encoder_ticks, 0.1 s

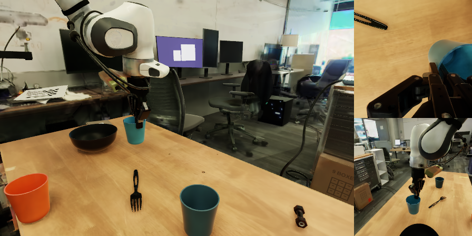R joints 3 23 3 -120 11 146 6, 593 81 125, 3 14 -99, 16 98 15, 3. Camera 265 -474 351, 64 71 -31, 75 -67 1
2077,2311,2084,686,2172,3706,2115,3

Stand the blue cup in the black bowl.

2146,2208,2094,620,2143,3670,2234,0
